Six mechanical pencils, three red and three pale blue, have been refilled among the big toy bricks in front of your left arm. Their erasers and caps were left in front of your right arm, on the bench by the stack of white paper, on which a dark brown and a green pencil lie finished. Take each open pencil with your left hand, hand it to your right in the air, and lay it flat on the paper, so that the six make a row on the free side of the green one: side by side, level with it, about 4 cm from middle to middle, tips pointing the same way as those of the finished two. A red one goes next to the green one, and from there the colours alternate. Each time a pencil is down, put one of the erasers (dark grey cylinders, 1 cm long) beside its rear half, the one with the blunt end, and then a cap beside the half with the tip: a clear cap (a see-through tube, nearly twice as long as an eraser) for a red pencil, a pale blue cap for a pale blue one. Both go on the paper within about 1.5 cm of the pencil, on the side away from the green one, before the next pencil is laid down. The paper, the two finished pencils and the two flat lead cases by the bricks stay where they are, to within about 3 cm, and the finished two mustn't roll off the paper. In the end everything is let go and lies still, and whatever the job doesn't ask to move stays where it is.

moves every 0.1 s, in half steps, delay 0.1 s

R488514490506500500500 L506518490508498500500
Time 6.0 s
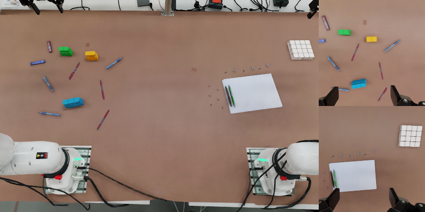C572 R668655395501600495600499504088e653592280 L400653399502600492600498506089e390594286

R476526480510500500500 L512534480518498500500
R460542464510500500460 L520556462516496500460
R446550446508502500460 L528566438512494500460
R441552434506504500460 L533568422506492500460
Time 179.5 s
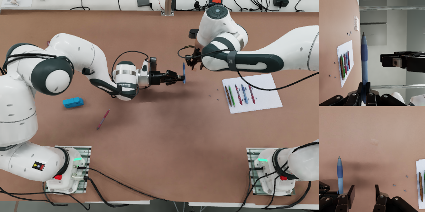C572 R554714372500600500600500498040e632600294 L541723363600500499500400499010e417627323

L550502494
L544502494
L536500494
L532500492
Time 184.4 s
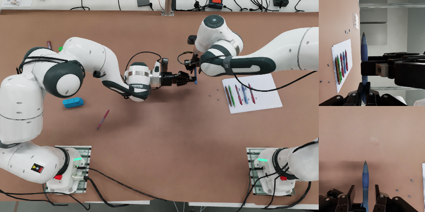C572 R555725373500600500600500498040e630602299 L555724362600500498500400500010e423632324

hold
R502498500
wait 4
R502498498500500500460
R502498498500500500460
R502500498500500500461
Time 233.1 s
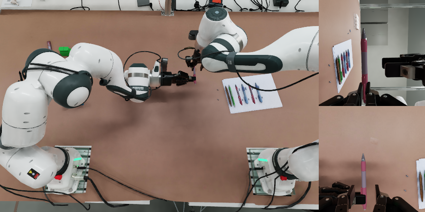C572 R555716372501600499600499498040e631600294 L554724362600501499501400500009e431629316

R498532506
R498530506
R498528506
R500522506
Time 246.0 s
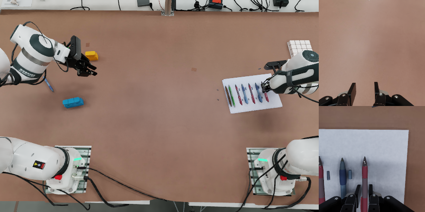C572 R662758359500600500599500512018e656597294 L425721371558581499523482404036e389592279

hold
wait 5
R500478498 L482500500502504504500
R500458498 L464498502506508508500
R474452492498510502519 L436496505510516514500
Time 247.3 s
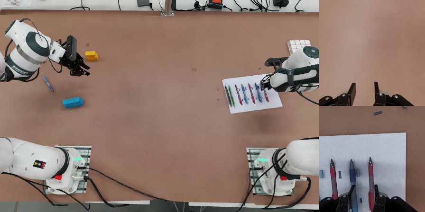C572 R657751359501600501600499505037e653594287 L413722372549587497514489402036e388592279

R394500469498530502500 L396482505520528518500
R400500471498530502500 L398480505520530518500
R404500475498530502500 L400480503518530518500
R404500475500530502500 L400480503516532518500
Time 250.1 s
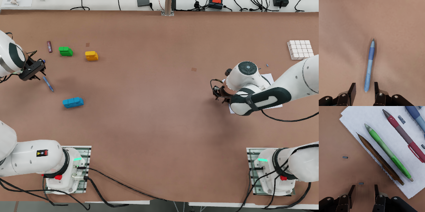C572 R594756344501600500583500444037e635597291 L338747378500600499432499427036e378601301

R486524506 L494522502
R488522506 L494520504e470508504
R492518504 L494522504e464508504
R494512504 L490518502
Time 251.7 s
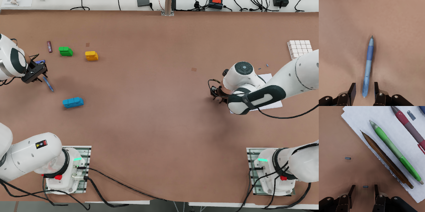C572 R591760346500600499582500443037e634600295 L337753378500600500431500428036e369604302

R502498496
R502498498
R502498498
R502498498
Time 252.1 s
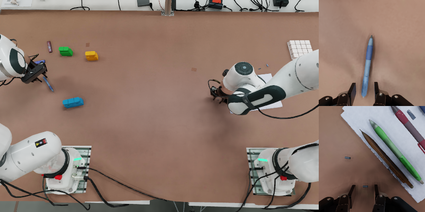C572 R591760345500600499582500443037e634600295 L337754378501600500431500428036e368604302

R502498498
R502498498
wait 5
R500498502500500500462
R500500500500500500462
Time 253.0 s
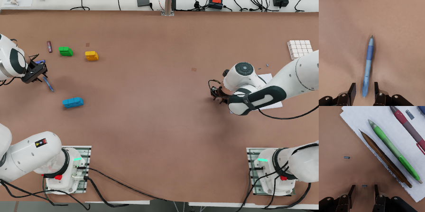C572 R592760345500600500582500443036e634599295 L337754378501600500431500428036e368604302

R500500500500500500464
R500500500500500500482
R500500500500500500491
R500500500500500500491
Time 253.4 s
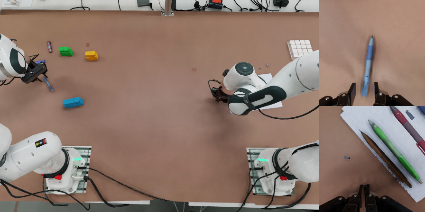C572 R592759345500600500582500443008e634599294 L337754378501600500431500428036e368604302

R500500500500500500491
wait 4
R500480500500498500491 L500510500
R500460500500496500491 L498520502
R512448500500478500491 L498524502
R522442496500462500491 L496526502
R542454496498452500491 L496522504e476514508
R560468494496448500491 L494518504e474512504
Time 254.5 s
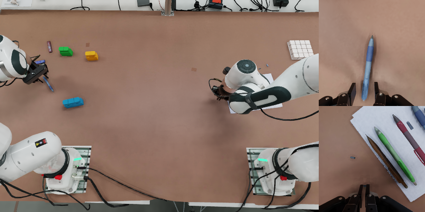C572 R593754346501600501588500452008e636596290 L337756378501600499431500428036e367605303

R568484495496446502491 L496512504
R568494497496444502491 L496510504
R566498497496444502491 L500506502
R562498498496444504491 L502506502
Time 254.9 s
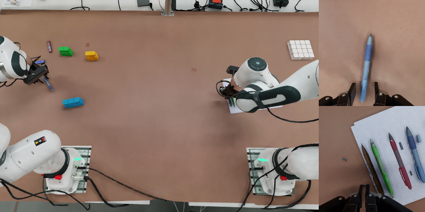C572 R603751346502600501598498478008e640594285 L336758378500600499431500428036e364606304

R560498500498444504491 L504504502
R560498502498444504491 L502504502e482504494
R560496504500444504491 L502504502e480504494
R562496504500444504491 L500504502
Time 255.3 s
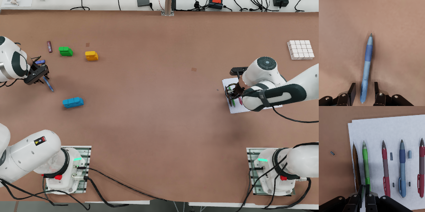C572 R613751346502600500600498507008e642593283 L336758378500600499431499428036e363606304

R564496507500444504491 L498506500
R566496507500444504491 L500506502
R566496507500446504491 L502504502
R566496507500446504491 L504502502
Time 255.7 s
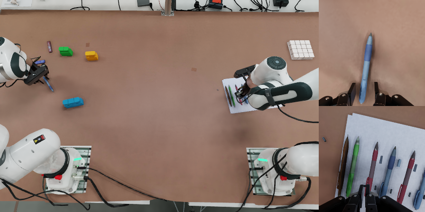C572 R623751347502600500594498535008e644592282 L336759378501600500431500427036e361607303

R566496507500444504491
R566496509500444504491 L502500502e488502494
R566496509500444504491 L500500500e486502494
R568498509500444504491
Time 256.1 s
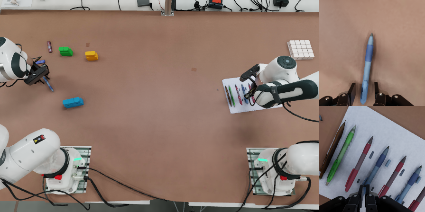C572 R633751348502600499580499560008e647592281 L337759379500600500431500428036e361607303

R568498509500444504491
R568498507500446504491
R566498507500446504491
R566498509502446504491
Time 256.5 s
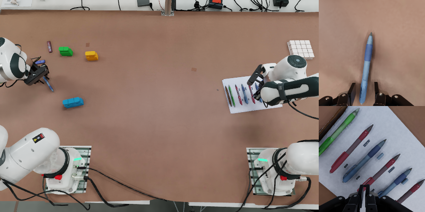C572 R643751348502600499560500580008e649592281 L336759379501600500431500428036e360607303

R566496509502444504491
R568498507502444504491
R570498507500444504491
R570498507500444504491
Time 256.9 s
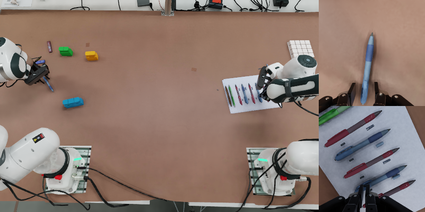C572 R653751349502600499535500594008e651592281 L336759379501600500431500428036e360607303

R570498509500444504491
R566500511500446504491 Le490502494
R548500512502462504491 Le488502494
R542506514502464504491
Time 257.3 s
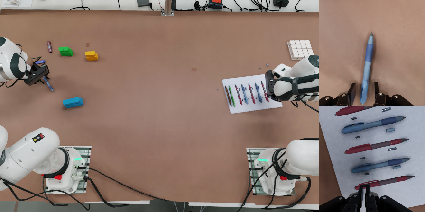C572 R663751349501600499508501600008e653592281 L336759379500600500431500428036e359607302

R536510516502466504491
R532512514500470504491
R522522514500480504491
R514528514500488504491
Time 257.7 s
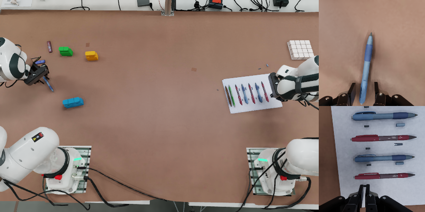C572 R667750349501600500492500600008e654592281 L336759378501600500431500427036e358607302

R508532514500494504491
R506536512
R504538512
R504536512
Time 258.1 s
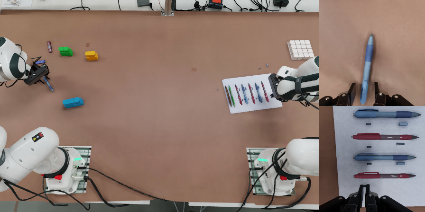C572 R668752349501600500489500599008e655592282 L336759379501600500431500428036e358607302

R504534512
R504530514
R506526514
R506524516
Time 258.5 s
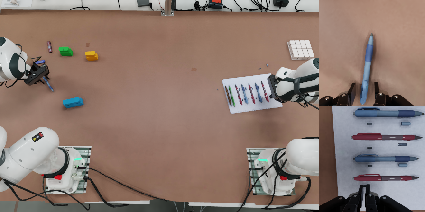C572 R667754348501600500489500599008e655593284 L336759379501600500431500428036e358607302

R506522516
R506522516
R506522516
R506522514
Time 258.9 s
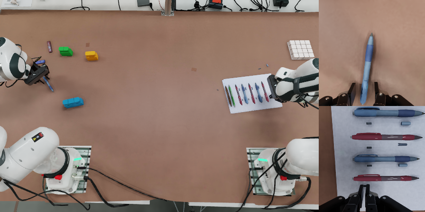C572 R668754349501600501489500599008e656594285 L336759379501600500431500428036e358607302

R504520508
R502514504
R498508500
R496500500
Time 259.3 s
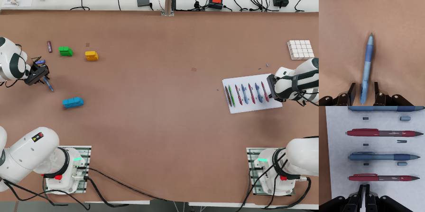C572 R669758351500600500488500599008e657595290 L336759379501600500431500428036e358607302

R494496498
R496494498
R498494496
R500494496
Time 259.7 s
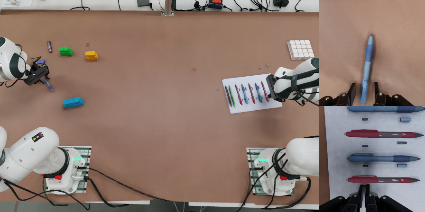C572 R668758351500600500488500599008e657596290 L336759379501600500431500428036e358607302

R500494496
R500494496
R500494496
R500494496
R500494496
R500494496
R500494496
R500494496
R500494496
R500496496
R500496498
R500498498
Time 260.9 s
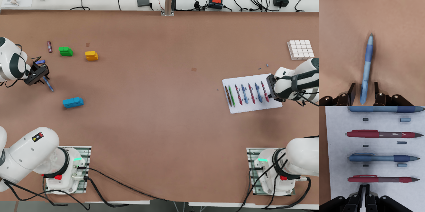C572 R668758351500600500488500599008e657595290 L336759379501600500431500428036e358607302

hold
hold
hold
hold
R500502500498500500514 L500500500500500500464
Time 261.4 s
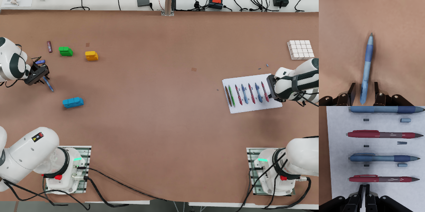C572 R668757350500600500488500599008e657595289 L336759379501600500431500428036e358607302

R500502500498500500507 L500500500500500500464
R500502500498500500507 L500500500500500500464
L500500500500500500480
L500500500500500500490
